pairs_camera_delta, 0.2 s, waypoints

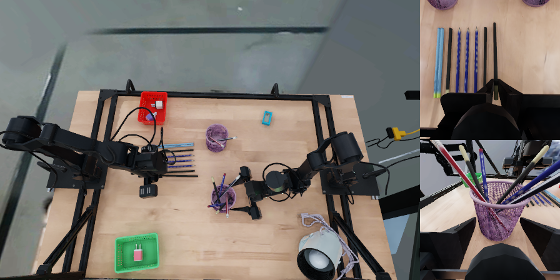R 76 208 988, -92 29 25, -18 -90 39, 78. L -189 133 1026, 38 35 86, 7 91 -40, 6. Camera 1036, 2 -40 -92

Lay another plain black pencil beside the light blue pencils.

R: position x=+0 y=+0 z=+0 rotation rx=-0.1 ry=+0.0 rz=+0.0 grip=-40 | L: position x=-16 y=+12 z=+24 rotation rx=-0.1 ry=-0.8 rz=+0.3 grip=-6
